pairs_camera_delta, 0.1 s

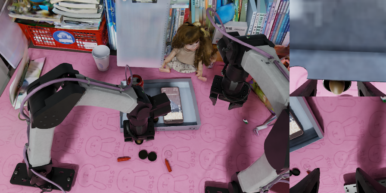R 246 24 785, 0 58 81, 94 28 -20, 43. L -21 154 895, -1 58 81, 100 -7 6, 48. Camera 834, 0 -58 -81

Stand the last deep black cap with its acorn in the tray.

R: grip=+1 | L: position x=+0 y=+2 z=+4 rotation rx=+0.0 ry=+0.2 rz=+0.5 grip=+1
